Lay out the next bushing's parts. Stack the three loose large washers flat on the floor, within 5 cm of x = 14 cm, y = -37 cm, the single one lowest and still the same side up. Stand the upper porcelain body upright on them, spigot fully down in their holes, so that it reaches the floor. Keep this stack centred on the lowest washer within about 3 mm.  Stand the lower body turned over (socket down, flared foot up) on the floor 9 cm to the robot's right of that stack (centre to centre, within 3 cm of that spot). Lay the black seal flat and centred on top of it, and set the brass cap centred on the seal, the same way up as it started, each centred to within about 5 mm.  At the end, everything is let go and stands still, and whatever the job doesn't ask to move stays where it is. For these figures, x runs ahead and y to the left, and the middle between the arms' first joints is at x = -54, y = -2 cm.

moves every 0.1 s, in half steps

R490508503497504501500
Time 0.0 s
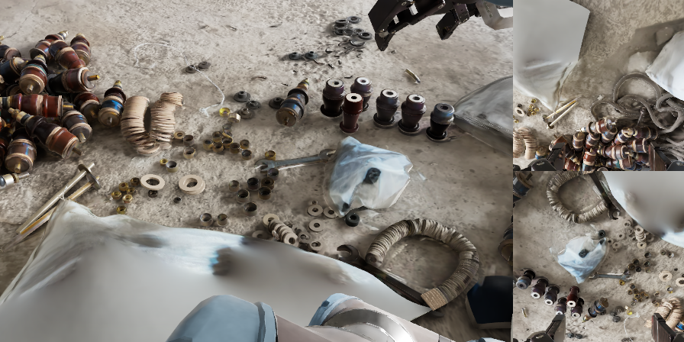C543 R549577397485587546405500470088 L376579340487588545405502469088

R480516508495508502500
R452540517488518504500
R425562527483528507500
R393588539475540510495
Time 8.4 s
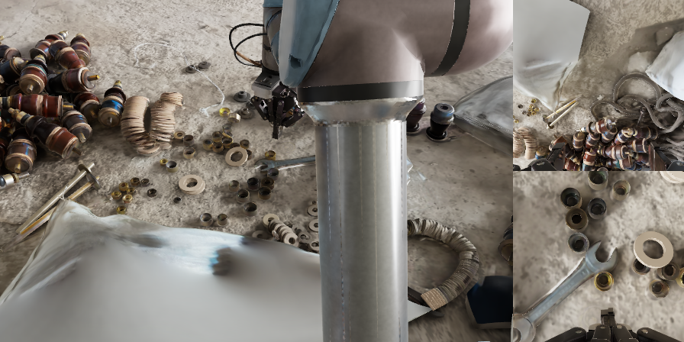C543 R511669463499600498412500548000 L376579340487588545405502469088

hold
hold
hold
R489502494505502498514
R477502488508504494508
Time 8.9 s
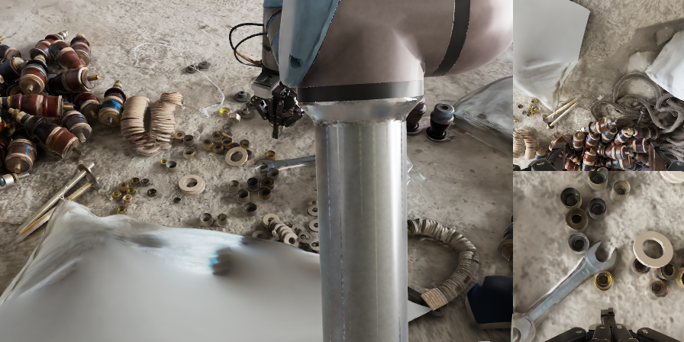C543 R511669463499600499412500548000 L376579340487588545405502469088

R443500474522510486533
R413498459533516478533
R387494448544520471540
R371492440550522467540
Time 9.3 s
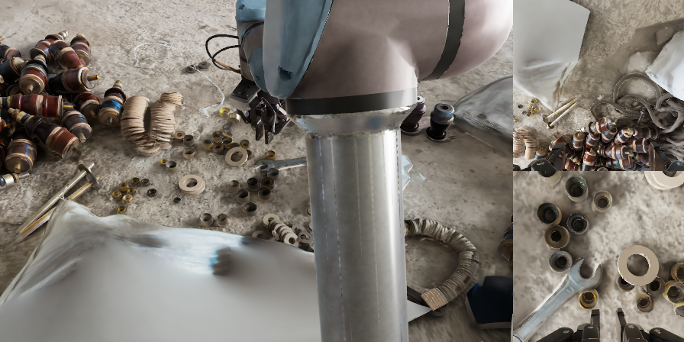C543 R504669460505600508415501552019 L376579340487588545405502469088

R386492445544520471540
R404492454538516475534
R437494467525512483523
R460496480516506491516
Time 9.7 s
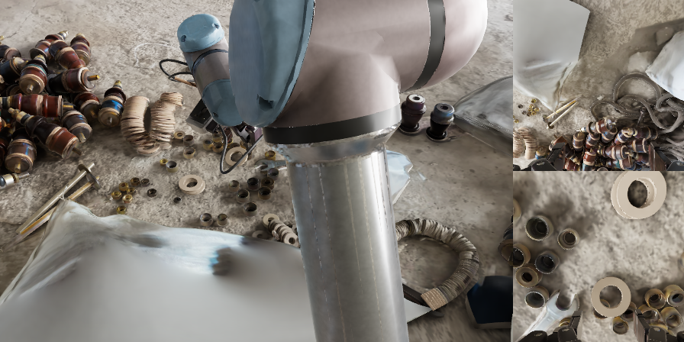C543 R490668454519595525419501559060 L376579340487588545405502469088

R481500489508504494510
R489502494
R495504496
R499504497
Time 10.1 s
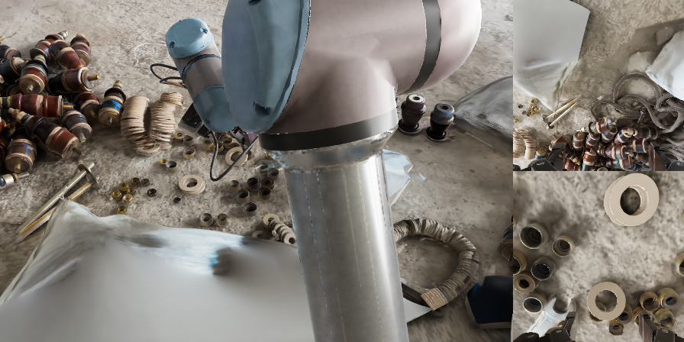C543 R488667453521594528420500560066 L376579340487588545405502469088

R499504497
R501504498
hold
hold
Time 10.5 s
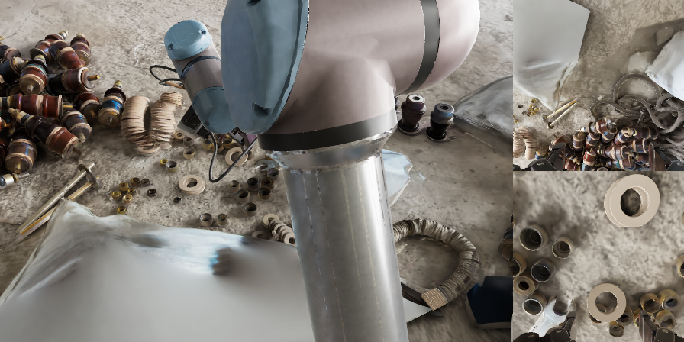C543 R488668453521594528420501560066 L376579340487588545405502469088

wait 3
R500512500499500502492
R500526500499498502492
R502540501499498504492
R502548501
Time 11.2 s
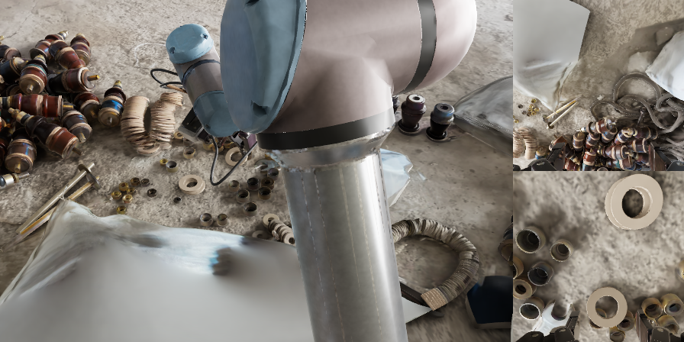C543 R488671453521594527420500560059 L376579340487588545405502469088

R502546501
R502540501
R500532500
R500524500
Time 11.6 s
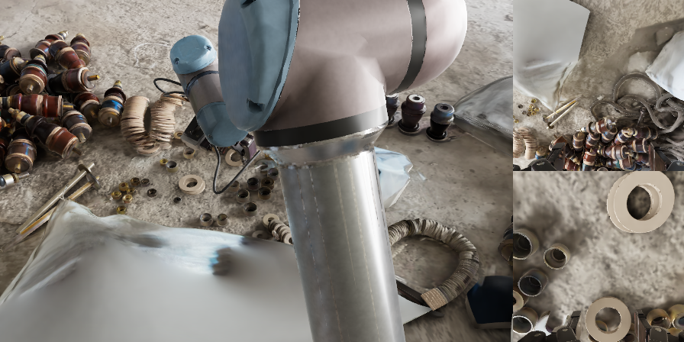C543 R488676453520594527419500559058 L376579340487588545405502469088

R499518502
R499512502
R499508502
R502504501
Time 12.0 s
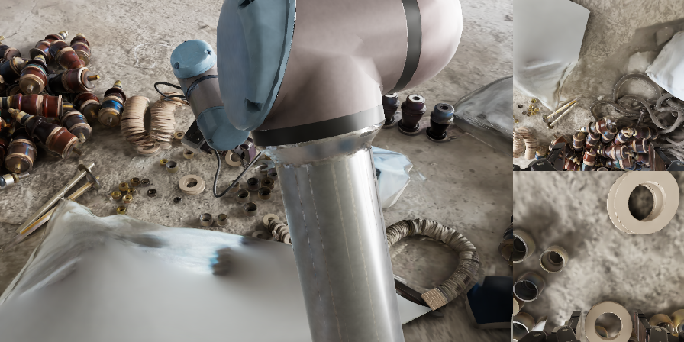C543 R488677453520594527419500559058 L376579340487588545405502469088

R502502501500500500460
R502500501500500500460
R502500501500500500460
hold
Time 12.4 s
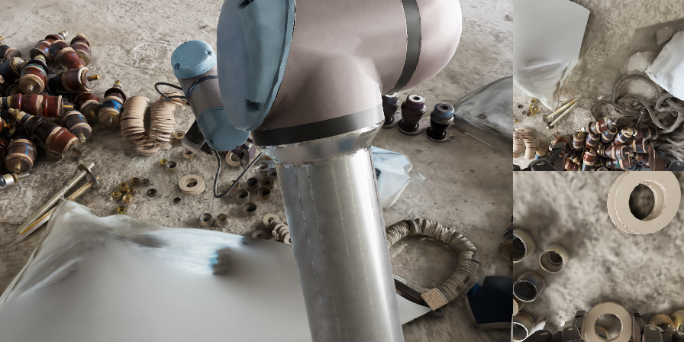C543 R488678453520594527419500559050 L376579340487588545405502469088

R500500500500500500460
R500500500500500500460
R500484500500500500460
R500470500
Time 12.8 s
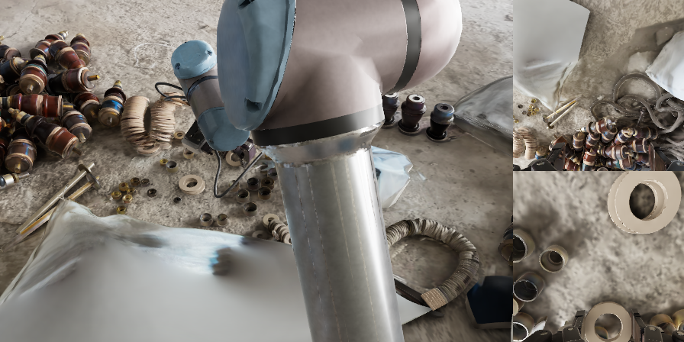C543 R488678453520594527419500559050 L376579340487588545405502469088

R524440510492496506490
R547412523486492510490
R594422546472484520490
R637440563459478526490
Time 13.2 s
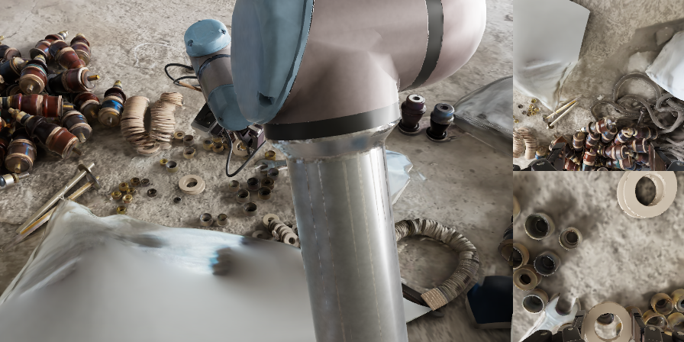C543 R492671454517596523418501558050 L376579340487588545405502469088

R651480570453474530490
R656514569453472532490
R621540555464480524490
R587562537475486517490
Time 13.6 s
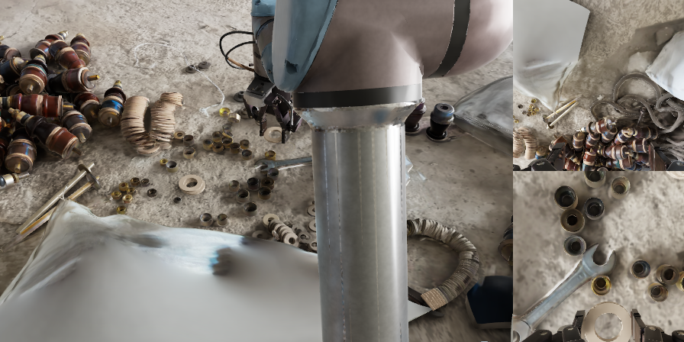C543 R511670463503600504412501548050 L376579340487588545405502469088

R552558522486492510490
R526552511494496504490
R513540507
R505530504
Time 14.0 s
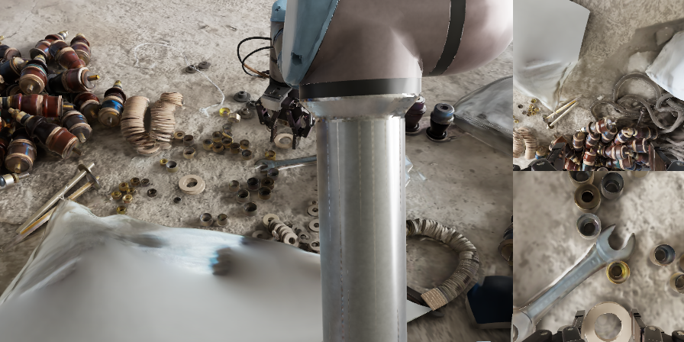C543 R516677465500600500411500546050 L376579340487588545405502469088

R502522501
R500516500
R500510500
R500506500
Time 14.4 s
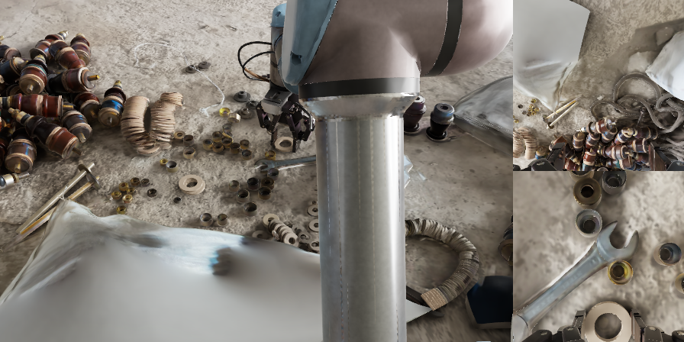C543 R516679465500600500411500545050 L376579340487588545405502469088

hold
hold
hold
hold
R500500500500500500514
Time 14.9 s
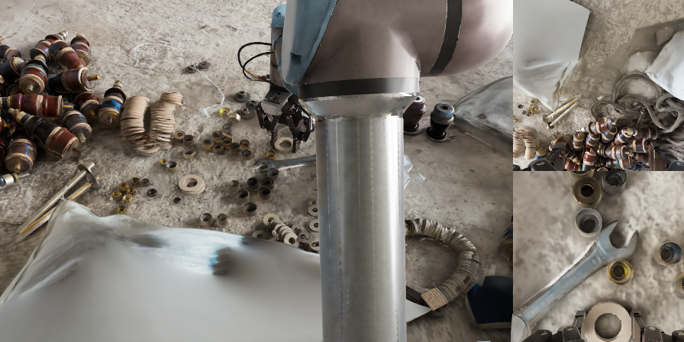C543 R516679465500600500411500545050 L376579340487588545405502469088

R500500500500500500512
R500486500500500500512
R500472500500500500512
R479442486500500500512
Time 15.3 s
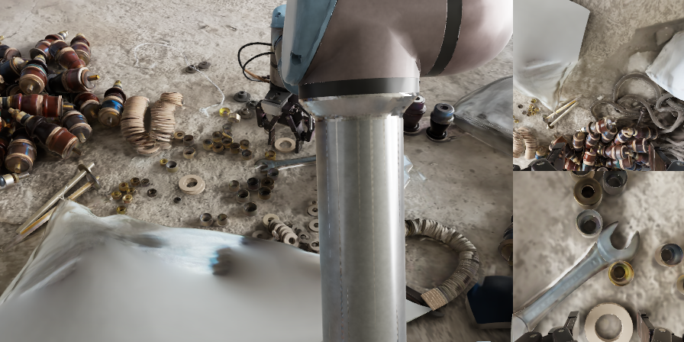C543 R516679465500600499411500545062 L376579340487588545405502469088

R460412475
R414418449
R375436422
R344458401
